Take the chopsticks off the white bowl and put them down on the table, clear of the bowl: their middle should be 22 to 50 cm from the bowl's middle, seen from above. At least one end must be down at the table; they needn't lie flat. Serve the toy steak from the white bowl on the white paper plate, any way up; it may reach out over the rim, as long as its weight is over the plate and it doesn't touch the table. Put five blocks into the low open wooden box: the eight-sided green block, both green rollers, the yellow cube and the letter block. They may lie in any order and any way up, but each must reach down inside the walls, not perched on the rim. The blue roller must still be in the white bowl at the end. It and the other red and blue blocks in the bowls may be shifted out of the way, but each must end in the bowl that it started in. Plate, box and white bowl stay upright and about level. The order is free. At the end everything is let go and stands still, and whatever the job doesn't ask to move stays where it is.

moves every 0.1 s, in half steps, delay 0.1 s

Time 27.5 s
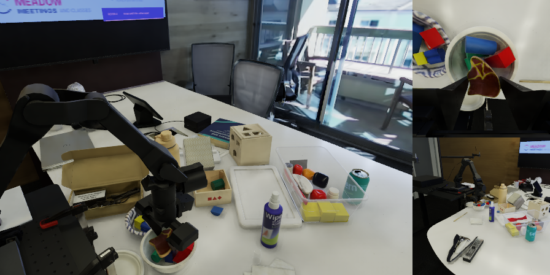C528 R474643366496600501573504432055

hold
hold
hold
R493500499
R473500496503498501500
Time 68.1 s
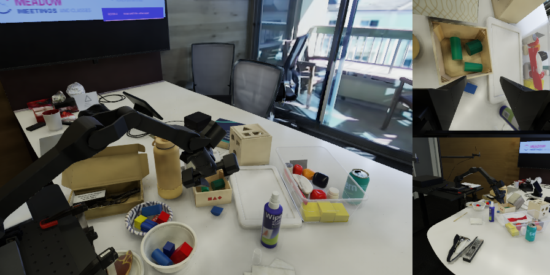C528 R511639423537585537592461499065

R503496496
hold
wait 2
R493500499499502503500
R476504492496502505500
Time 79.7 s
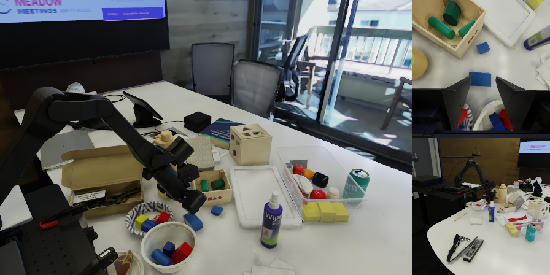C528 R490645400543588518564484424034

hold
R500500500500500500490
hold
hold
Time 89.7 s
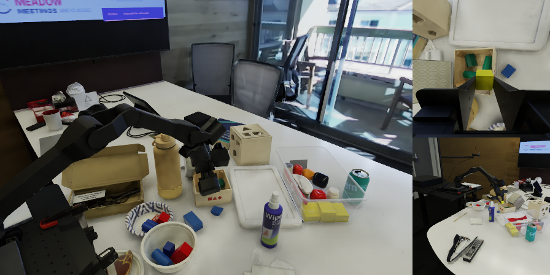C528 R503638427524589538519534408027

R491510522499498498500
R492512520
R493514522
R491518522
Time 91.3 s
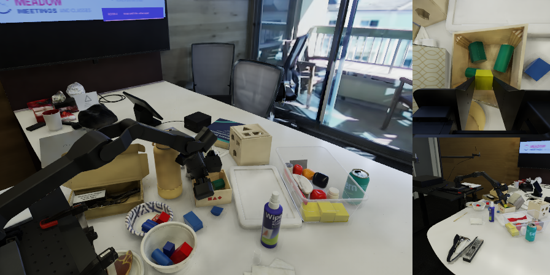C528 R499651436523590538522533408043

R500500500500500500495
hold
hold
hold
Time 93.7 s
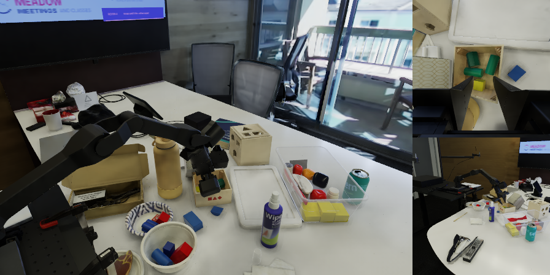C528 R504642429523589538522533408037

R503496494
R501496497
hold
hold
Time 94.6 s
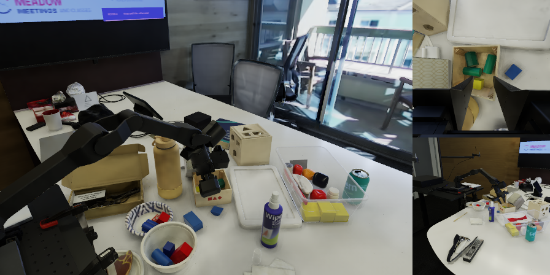C528 R502642427522590537518533407037

R458508467495520512500
R449508459494522514500
R441510447491526514500
R433514440491528514500
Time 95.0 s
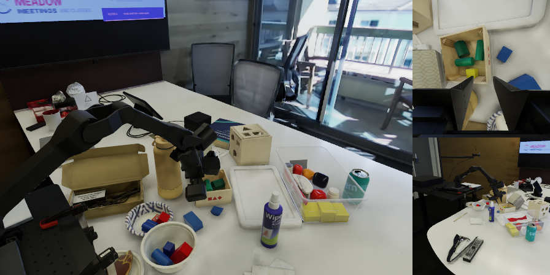C528 R493643419519594529502529404037

R429512436491528514500
R428510434491528514500
R430510430490526512500
R431510432489524510500
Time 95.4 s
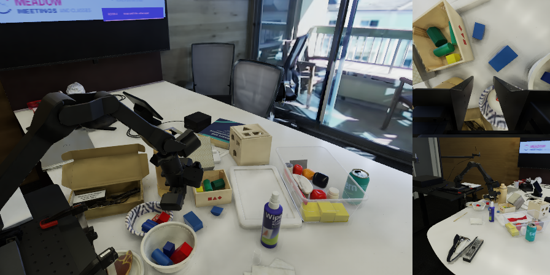C528 R478644406516597519481522404037

R438508437491522509500
R447506446492518506500
R459504460495514503500
R476502476496508502500
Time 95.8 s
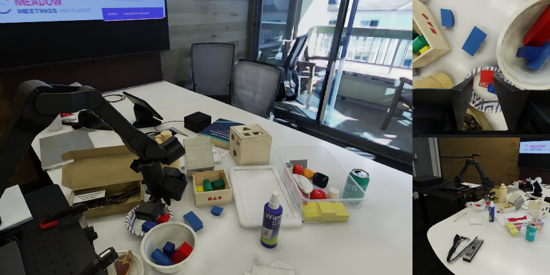C528 R468645395514598512468516407037

R491500491
hold
hold
hold
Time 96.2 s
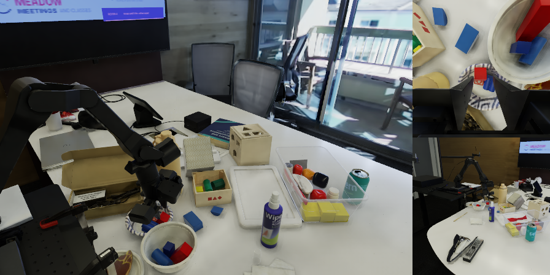C528 R466645394514598511467515407037

hold
R496504509504502498500
R491508518505504497500
R495520516
R501528506
R505530502
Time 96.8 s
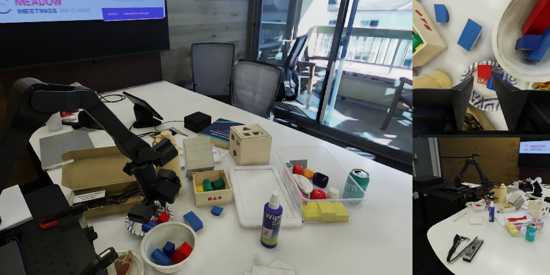C528 R466649396515598513465518408037

R506528503
R505524504
R504518503
R501514502
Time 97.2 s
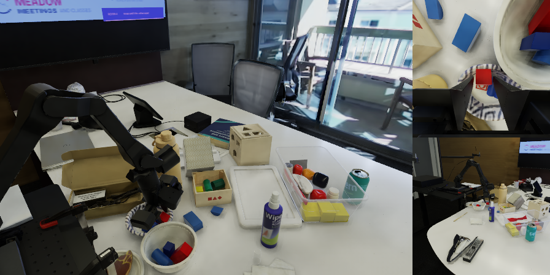C528 R466653397515598513465518408037

R501508502500498500495
R501502502500500500495
R500502500500500500490
R500500500500500500490
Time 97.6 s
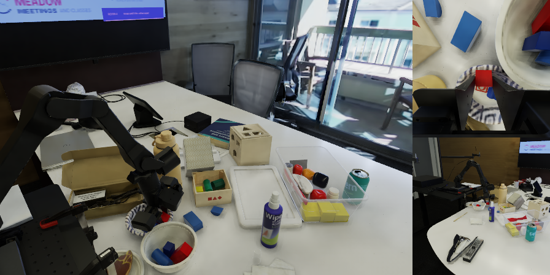C528 R467654397515598513466518408030

R500500500500500500490
R499502498500500500490
R500500500500500500490
R500502500500500500495
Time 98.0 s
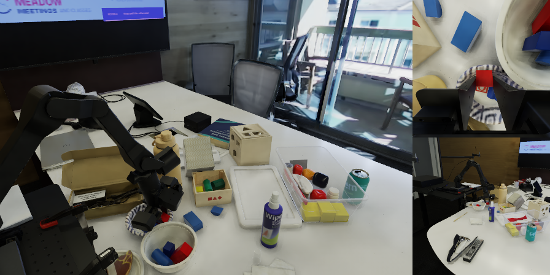C528 R466654397515598513466518408026

R501500502500500500495
R499488498500500500495
R499476498500500500505
R500470500
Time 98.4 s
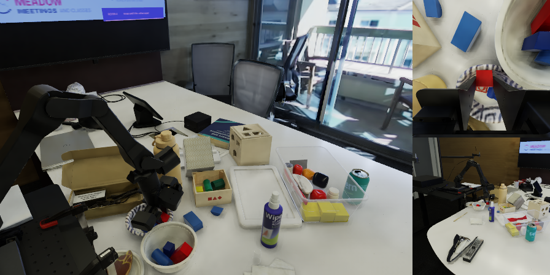C528 R466651397515598513466518408027

R503470501
R504470503
R505468504
R505468504
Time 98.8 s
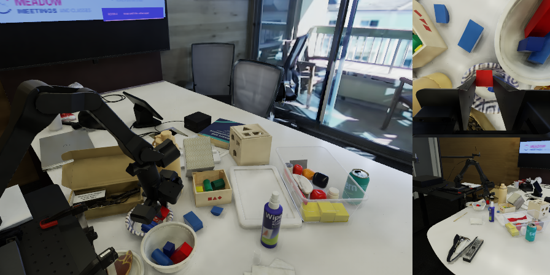C528 R467646397515598513466518408027

R502480504
R501494502
hold
hold
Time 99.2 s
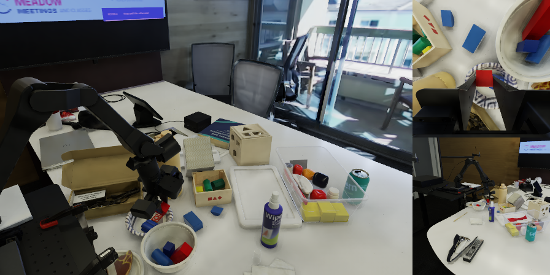C528 R467644398515598513466518408027

hold
R488502504495498498500
R479504507490498498500
R472504510487496497500
R472502510487496497500
R478504505490498498500
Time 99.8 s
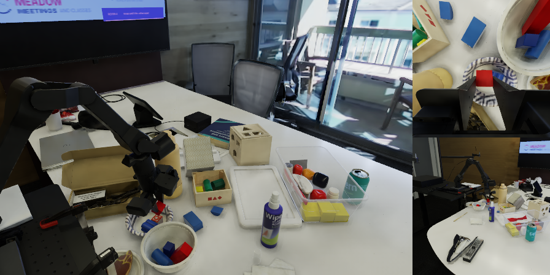C528 R462644399516598506469511406027

R479504507490498498500
R477504507489496497500
R472504510487496497500
R472504510487496497500
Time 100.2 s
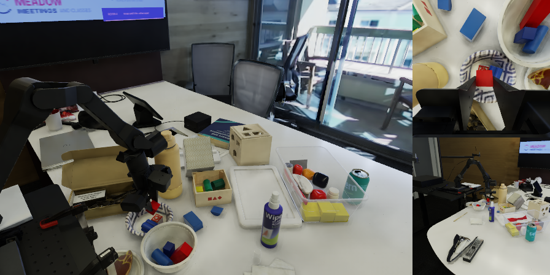C528 R457645401518598499471505404027

R479502507490498498500
R479502507491498496500
R474504507489496497500
R473504509487496497500
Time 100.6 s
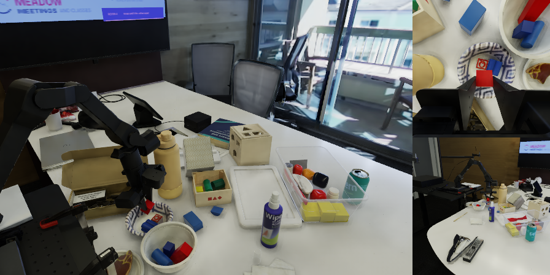C528 R453646402520598493473498404027

R473504509487496497500
R479502507490498498500
R489514501
R498524496
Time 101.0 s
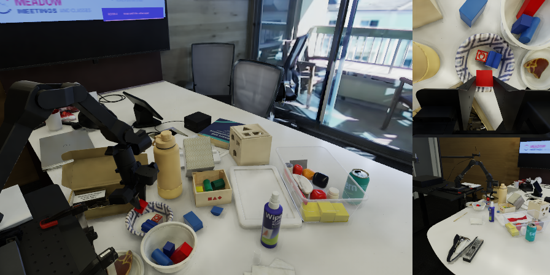C528 R448647403521597486475492403027

R501530493
R501530493
R502530495
R502528495
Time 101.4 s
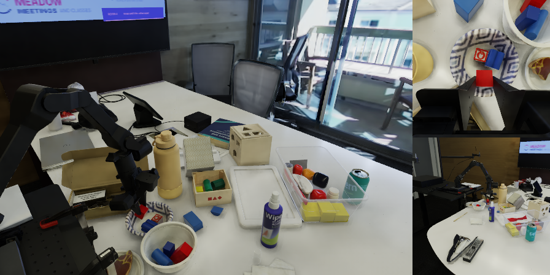C528 R449653402521597487475492404027

R499526494
R501514497
R499508498
R500508500
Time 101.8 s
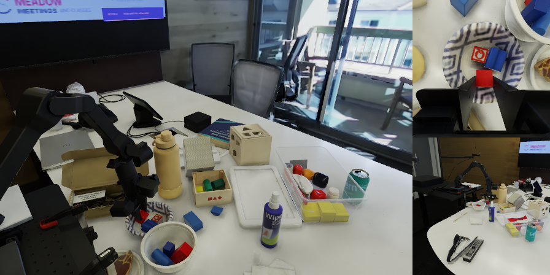C528 R449656401521597486475492404027

R500506500500500500514
R500502500500500500512
R501500502500500500508
R500500500
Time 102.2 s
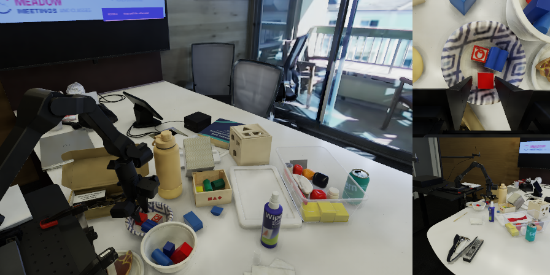C528 R449657401521597486475492404035

hold
hold
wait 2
R500490500
R497482499
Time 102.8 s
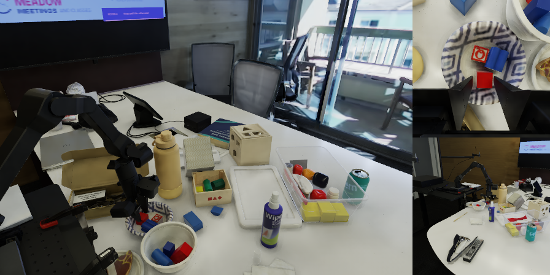C528 R449657401521597486475492404040

R501472502
R501470502
R502476504
R505478504502500499495
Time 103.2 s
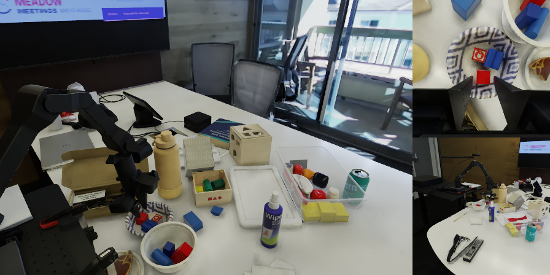C528 R449651402521597486475492404040

R505474504500500500495
R505476504
R503488505
hold
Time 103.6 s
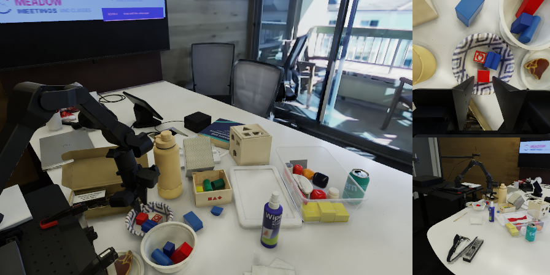C528 R449648402521597486475491404034

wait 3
R502500499500498500500
R502500499500494500500
R504500498497488504500
R506502499497482506500
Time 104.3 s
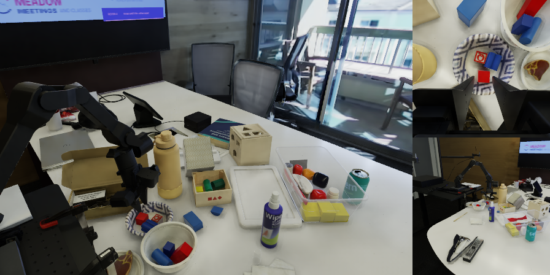C528 R450648402521597487478491403034

R508502498497476506500
R509504495495470507500
R510502497496466509500
R512502496497464511500
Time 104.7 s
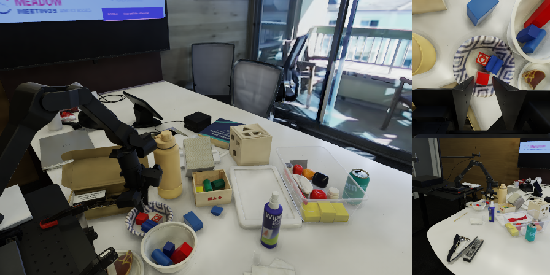C528 R451648402518598488498488401034

R512502496495462512500
R512504496495458512500
R513504495497456511500
R515504494497454511500
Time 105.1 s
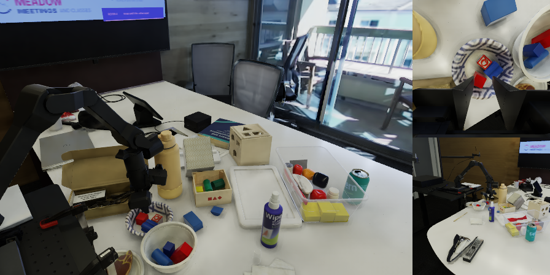C528 R454649401512599489527486405034

R516502496498454510500
R513504495498454510500
R513502495499456512500
R515502494500456509500
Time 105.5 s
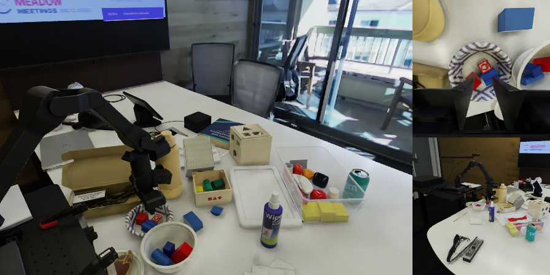C528 R457649400508599492556489418034

R515502494502458508500
R512504494502460508500
R512500496501464506500
R512500496501468506500
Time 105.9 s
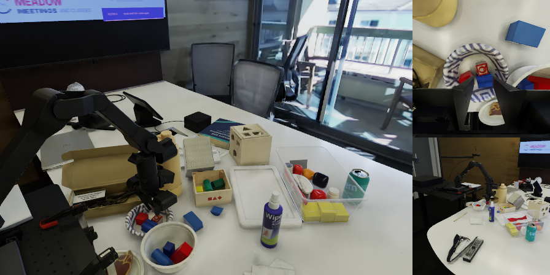C528 R459650399503600495577495437034

R510500497502474504500
R508500498502478504500
R505500497501484502500
R502500499501490502500
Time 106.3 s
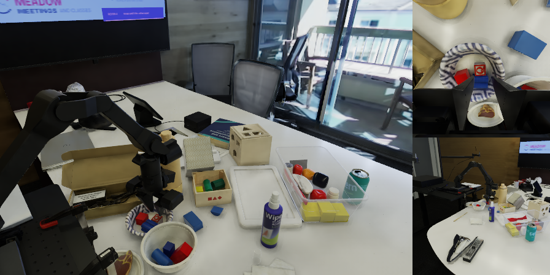C528 R461650399501600496586497450034

hold
hold
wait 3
R497506508501498502500
R495512516501494506500
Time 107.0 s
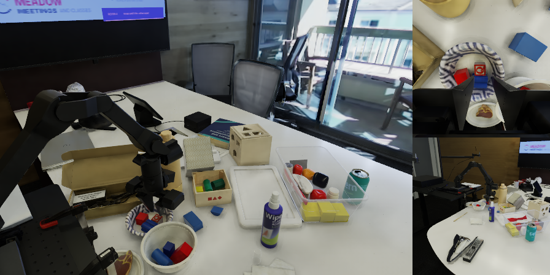C528 R461651399500600497587499451034

R495522512500494504500
R497528504
R499532498
R502530499
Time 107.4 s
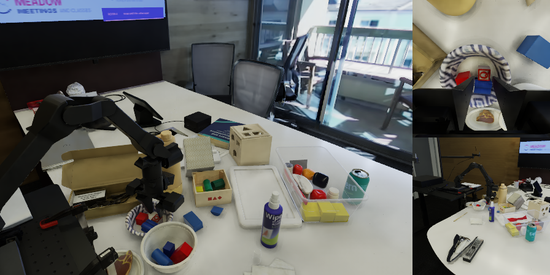C528 R460655400498600497589500454034

R502530499
R500524500
R503516501
R503510501
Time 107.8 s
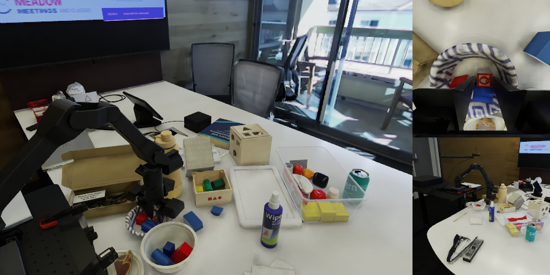C528 R460660400498600497589501454034

R503506501502500499495
R502504499500500500495
R500500500500500500490
R500500500500500500490
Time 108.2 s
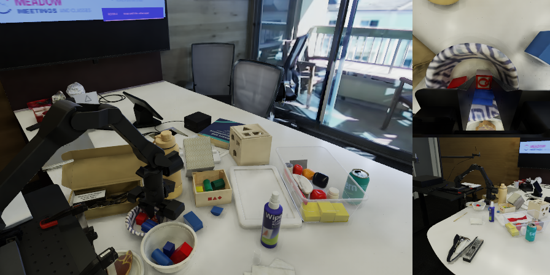C528 R460661400498600497588500453026

R500500500500500500490
R502500499500500500490
R501500502500500500490
R501500502500500500495
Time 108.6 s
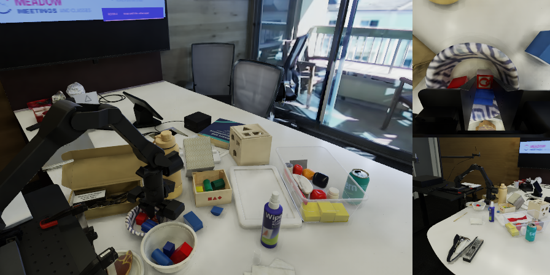C528 R460661400498600497588500453023

R500500500500500500495
R500488500500500500495
R500476500500500500505
R500482500
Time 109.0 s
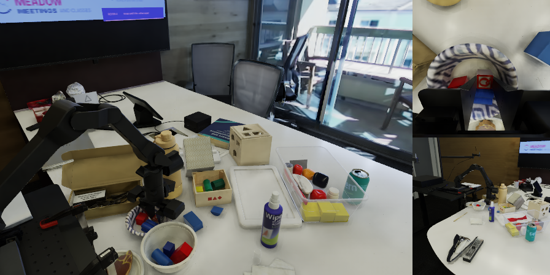C528 R460659400498600497588500453024

R501482497
R500478496
R500470496
R498482496
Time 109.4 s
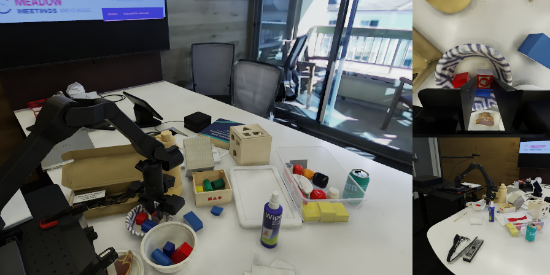C528 R460654400498600497588500453024

R502482495
R503478489
R503472489
R500482491
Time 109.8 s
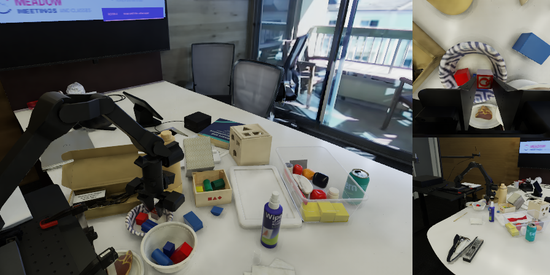C528 R461650398498600497588500453024

R502482490
R503480485
R504476482
R504478482
